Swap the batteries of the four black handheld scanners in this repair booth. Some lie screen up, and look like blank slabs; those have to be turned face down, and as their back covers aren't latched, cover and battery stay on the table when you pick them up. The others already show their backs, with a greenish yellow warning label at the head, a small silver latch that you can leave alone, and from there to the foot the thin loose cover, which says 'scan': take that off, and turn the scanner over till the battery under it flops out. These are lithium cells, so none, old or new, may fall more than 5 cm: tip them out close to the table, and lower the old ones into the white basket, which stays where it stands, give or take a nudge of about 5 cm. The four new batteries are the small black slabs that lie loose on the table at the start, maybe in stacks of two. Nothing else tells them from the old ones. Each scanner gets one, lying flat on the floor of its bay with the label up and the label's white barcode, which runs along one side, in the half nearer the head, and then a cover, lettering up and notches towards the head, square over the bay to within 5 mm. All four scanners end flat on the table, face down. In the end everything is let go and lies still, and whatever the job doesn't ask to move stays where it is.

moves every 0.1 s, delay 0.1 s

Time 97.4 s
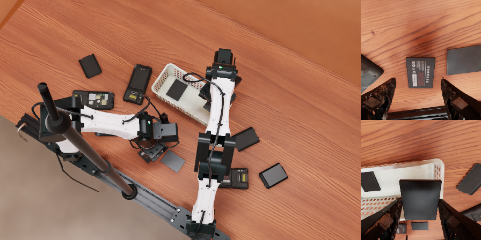C574 R529825360499600500580501440052 L475841326501600501572500430071

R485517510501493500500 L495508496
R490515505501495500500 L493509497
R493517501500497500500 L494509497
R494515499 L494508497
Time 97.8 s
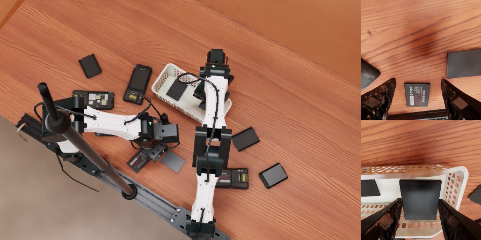C574 R526832363499600500583501444052 L475843325501600501573500432071

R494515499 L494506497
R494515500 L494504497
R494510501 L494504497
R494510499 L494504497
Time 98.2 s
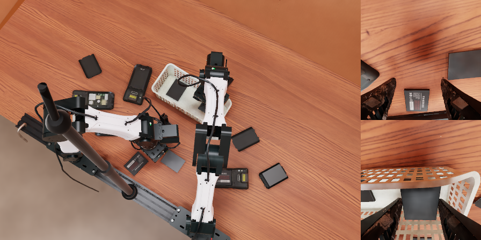C574 R526837363499600499583500444052 L475844325501600501573500432071

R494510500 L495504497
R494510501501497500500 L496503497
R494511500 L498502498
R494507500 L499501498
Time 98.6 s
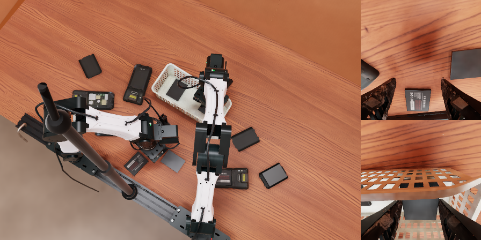C574 R526840363499600500583501444052 L474845325500600500573500432071

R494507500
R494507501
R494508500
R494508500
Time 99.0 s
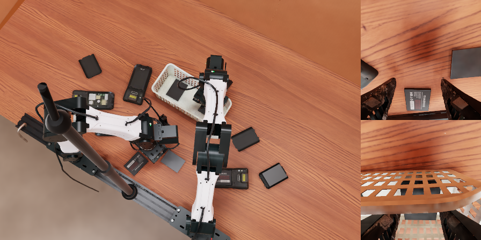C574 R526843363499600500583501444052 L474845325499600499573500432071

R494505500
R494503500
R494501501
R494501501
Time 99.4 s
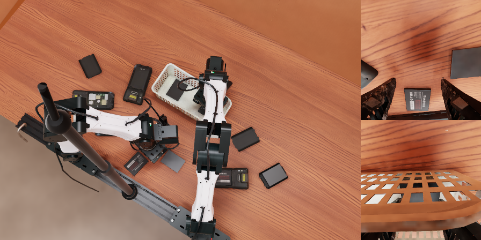C574 R526844363499600499583500444052 L474845325499600499573500432071

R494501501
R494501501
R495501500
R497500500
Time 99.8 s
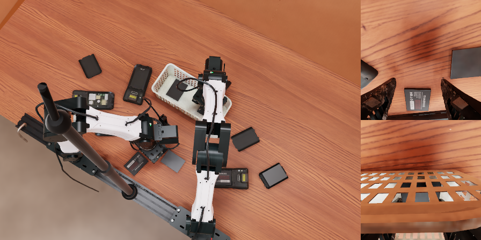C574 R525844363499600500584500445052 L474845325499600499573500432071

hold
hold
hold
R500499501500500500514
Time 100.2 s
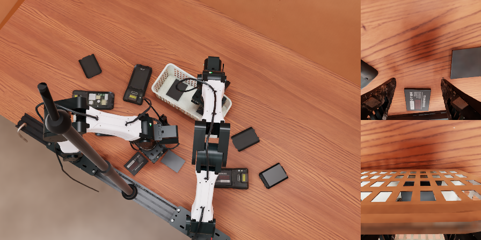C574 R525845363499600500584500446052 L474845325499600499573500432071

R500499501500500500507
hold
hold
hold
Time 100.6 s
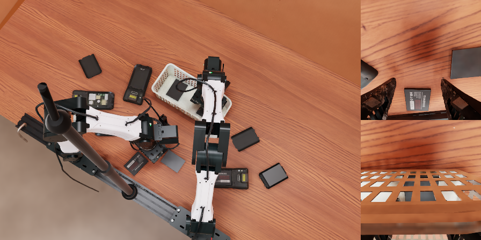C574 R525845363499600500584500446059 L474845325499600499573500432071

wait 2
R500485506503500500500 L497496496500500498500
R500470511506500499500 L493493491500499497500
R501459516510500499500 L492489489500499496500
R501452514510500499500 L492485486500498495500
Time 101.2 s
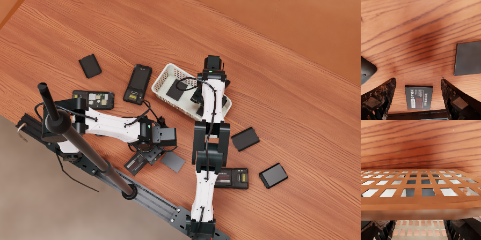C574 R525843364499600500584501446059 L471845323498600499573501431071

R501446510509500499500 L487487483500498496500
R501444509509500499500 L484490483500499497500
R501446508509500499500 L484492485
R501450505508501499500 L488492488
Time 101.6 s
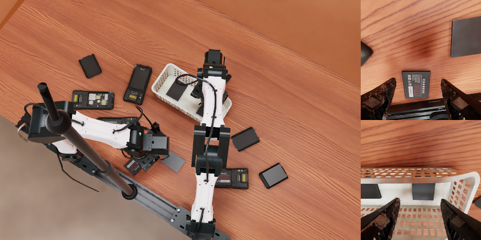C574 R525833365499600503584502446059 L467843317502600499572498431071

R501452504507501499500 L490493490
R501458504507500499500 L492493492
R501463505507500499500 L492494494500499499500
R501467504507500499500 L494496496
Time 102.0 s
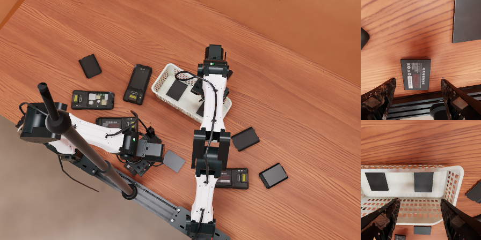C574 R525825365500600503584502446059 L464842313502600499572498431071

R501469503506500499500 L496498497
R501479501504500500500 L497500499500499500500
R501487500502500500500 L498501500
R501493498501501500500 L498501501
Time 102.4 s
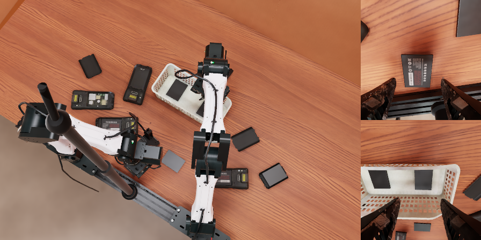C574 R525822365500600503584502446059 L462842312501600499573499431071

R501496498500501500500 L498502501
R501498497499501500500 L500502500500500500500
R501501497498501500500 L500502500
R501504497 L500503500
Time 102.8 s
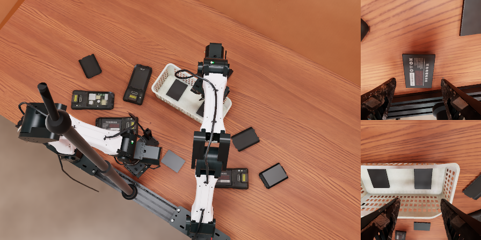C574 R525822364499600502584502446059 L462843312500600499573500431071

R501504498498501500500
R501504497 L500503501
R501504497 L500504500
R501502498 L499503500
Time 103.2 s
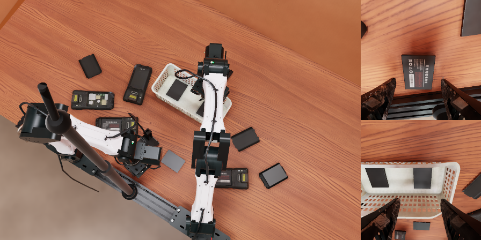C574 R525823364499600501584501446059 L462844312500600499573500431071

R501501498 L499502501
R501501499
R501501498
hold
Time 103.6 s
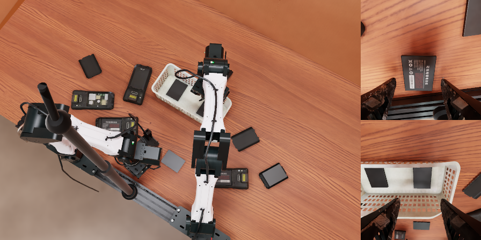C574 R525823364499600501584501446059 L462845312500600499573500431071

hold
L500503501
L500506501
L499508501
L499506501
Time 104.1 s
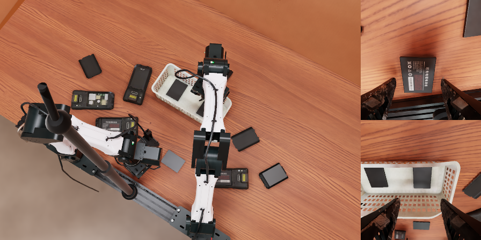C574 R525823364499600501584501446059 L462846312501600499573499431071

L499505501
L500505501
L500504500
L499502500
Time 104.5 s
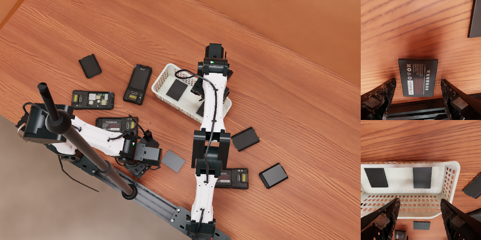C574 R525823364499600501584501446059 L462848312500600499573499431071

hold
hold
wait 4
L501500501500500501474
L501500500500500501474
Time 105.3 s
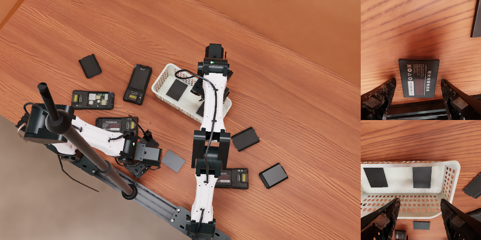C574 R525823363499600500584501446059 L461848312500600499573500431065

L501500500500500500487
L501499500500500500494
L501499500500500500494
L501499500500500500494
R507487494503500499517 L507484501500501497504
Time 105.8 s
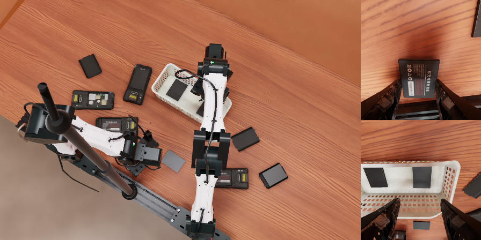C574 R525823363499600500584501446059 L461848312500600499573500431052

R514474487506501499518 L514468501499502493500
R521468480507502499509 L514461512500508492500
R528460480509502499500 L514460522500513490500
R530464479509502498500 L507467532501517493500
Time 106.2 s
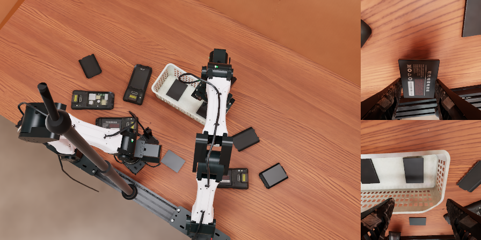C574 R528821357499600498582500443076 L461842315500600499571499429052

R529473477506501498500 L506472536502520494500
R528479476505501499500 L507477539502521494500
R529481476505502498500 L505480541503521494500
R530484476505502498500 L500485541503520495500
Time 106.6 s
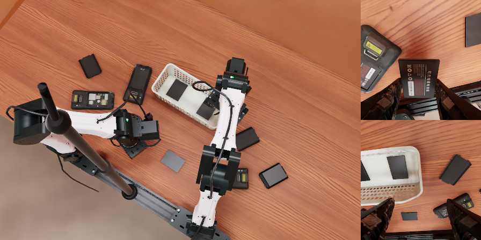C574 R538817347499600499579500439076 L460836327501600500561499421052

R529485476506502498500 L498487542503519496500
R530487476506503498500 L494488542504518496500
R530488475505503498500 L492489542504517496500
R530488476505504497500 L488490540504516497500
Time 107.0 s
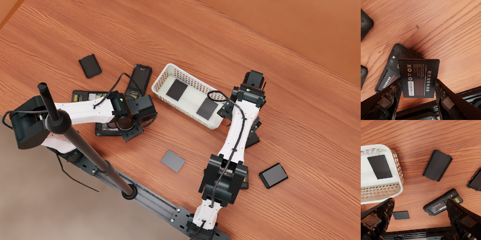C574 R547816338499600499574500433076 L457835340501600500551499414052

R529488476505504497500 L485489540504515497500
R529488475505504497500 L482489539505515497500
R530488475505504497500 L480489538505515497500
R531489475505505496500 L477489536505516498500
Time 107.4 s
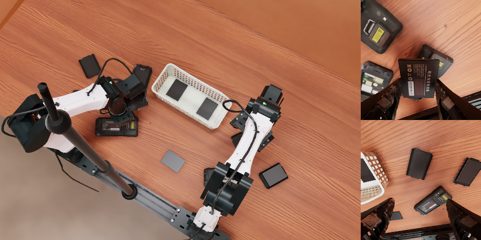C574 R557816328498600499568500427076 L450835353501600501544500410052

R530489475505505496500 L475490535505517498500
R529493476505505496500 L472494529504519499500
R529497477504504496500 L469498524503520500500
R520496485504502496500 L478498515502517501500
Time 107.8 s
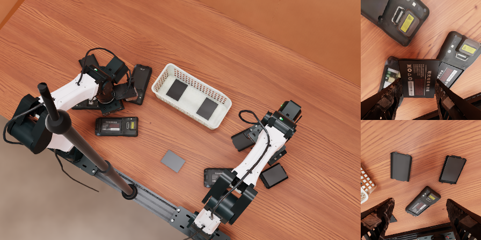C574 R566817318499600500560501420076 L439835362501600501534501406052

R518504487503501497500 L478503509501518501500
R519512486502502497500 L474508507499518502500
R516509488502501498500 L478508504499514502500
R515515488501502499500 L483506507500515501500
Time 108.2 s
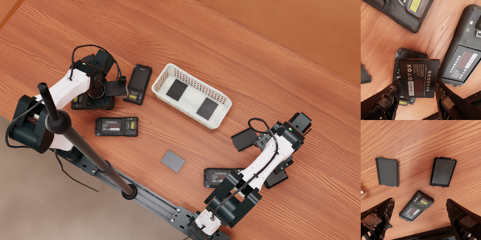C574 R572821312499600500556501417076 L431836366500600500521500402052

R516522489500501499500 L487502513502515500500
R513521489 L489501512502512500500
R512523488499501501500 L492498515503511500500
R514523489500501499500 L494495521504511500500
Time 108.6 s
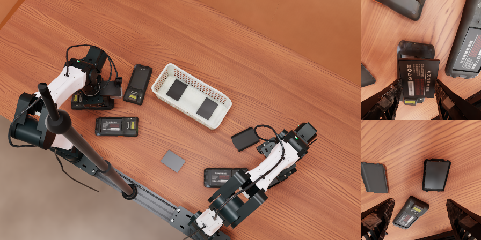C574 R576828308498600500552501415076 L427838368499600500509500400052

R514523489501502499500 L495496521504509500500
R512522489 L497497519504507499500
R510517492500500499500 L497503509502505500500
R509513494 L497507502501503500500
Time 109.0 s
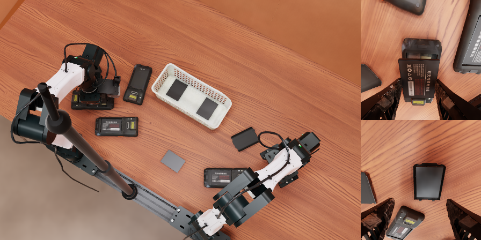C574 R580836305499600500548501412076 L425839371499600500501500400052

R507508497 L498506499
R507507497501499499500 L497508496
R507508497 L497509497
R507509497 L498508498
